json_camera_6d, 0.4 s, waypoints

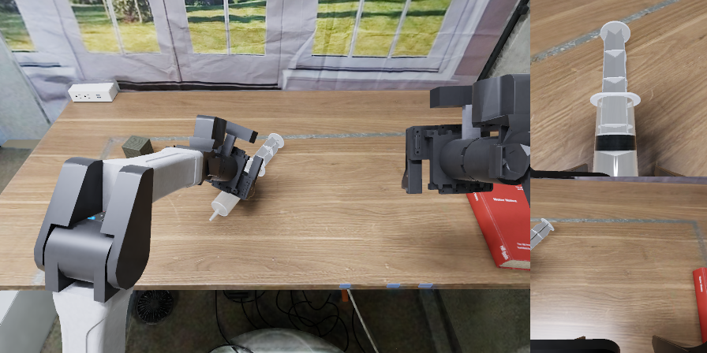R 277 14 557, -1 -6 100, 100 -3 1, 73. L -66 28 802, 39 6 92, 85 37 -38, 73. Camera 627, -1 -69 -72
{"right": {"position": [0.277, 0.014, 0.557], "rotation": [-0.034, -0.997, -0.062, 0.999, -0.035, 0.010], "gripper": 0.073}, "left": {"position": [-0.066, 0.028, 0.802], "rotation": [0.360, -0.928, -0.098, 0.846, 0.369, -0.385], "gripper": 0.073}}

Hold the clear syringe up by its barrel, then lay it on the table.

{"right": {"position": [0.277, 0.014, 0.557], "rotation": [-0.034, -0.997, -0.062, 0.999, -0.035, 0.010], "gripper": 0.073}, "left": {"position": [-0.063, 0.031, 0.816], "rotation": [0.355, -0.930, -0.092, 0.855, 0.363, -0.371], "gripper": 0.073}}
